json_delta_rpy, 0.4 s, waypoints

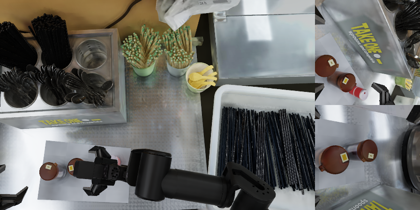R 302 136 130, 11 70 -71, 99 -16 -1, 106. L 289 329 201, 55 -53 -64, -69 -72 0, 88. Camera 273 -88 1159, 22 -1 -98, -6 -100 0

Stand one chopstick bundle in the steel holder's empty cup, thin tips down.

{"right": {"position": {"x": 0.4, "y": -10.9, "z": 20.2}, "rotation": {"roll": 0.1, "pitch": -0.5, "yaw": 0.0}, "grip": 1.00}, "left": {"position": {"x": 0.0, "y": 0.0, "z": -0.1}, "rotation": {"roll": -0.1, "pitch": 0.0, "yaw": 0.0}}}
